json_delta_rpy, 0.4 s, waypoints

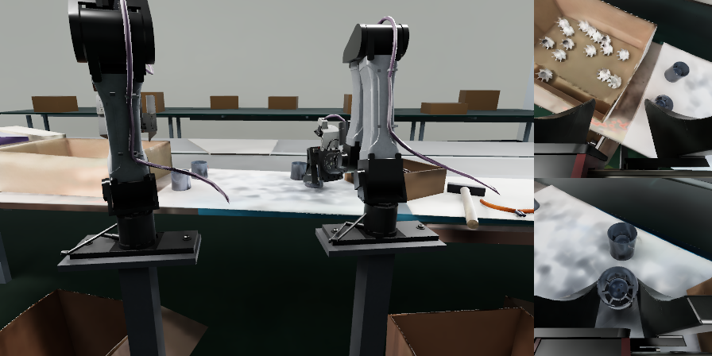R 355 -185 27, 90 36 -25, 37 -93 -1, 54. L 329 320 160, 88 17 -45, 20 -98 0, 83. Camera -565 52 286, 96 -10 -27, -11 -99 0

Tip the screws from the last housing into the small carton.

{"right": {"position": {"x": -0.6, "y": 0.0, "z": -0.9}, "rotation": {"roll": -0.1, "pitch": 0.4, "yaw": 0.0}, "grip": 0.97}, "left": {"position": {"x": -0.1, "y": -0.2, "z": 0.1}}}
